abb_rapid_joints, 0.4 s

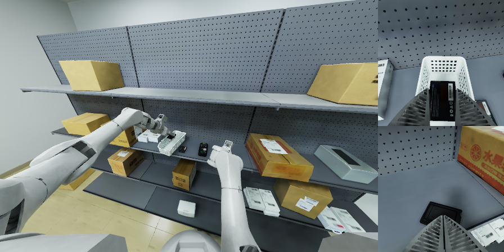R joints -72 25 -6 -120 7 -59 -54, 443 -250 55, 62 -45 -64, -59 -81 0, 0. L joints 19 41 41 -82 -57 57 -3, 638 172 130, 65 -33 -68, -44 -90 0, 42. Base. Camera -106 26 592, 89 0 -46, 0 -100 0
T_ROB_R: MoveAbsJ [-72.2,25.1,-6.4,-120.3,6.9,-59.3,-53.6], vmax, fine, tool0;
T_ROB_R: g_MoveTo 0.0;
T_ROB_L: MoveAbsJ [18.7,40.9,41.3,-82.4,-56.5,57.5,-2.5], vmax, fine, tool0;
T_ROB_L: g_MoveTo 42.4;
Set_base [0.0,0.0,0.0];

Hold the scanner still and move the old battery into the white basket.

T_ROB_R: MoveAbsJ [-72.2,25.1,-6.3,-120.3,6.9,-59.3,-53.6], vmax, fine, tool0;
T_ROB_R: g_MoveTo 55.1;
T_ROB_L: MoveAbsJ [22.2,41.4,41.3,-83.4,-56.2,54.7,-2.0], vmax, fine, tool0;
T_ROB_L: g_MoveTo 32.5;
Set_base [-0.2,0.3,0.0];
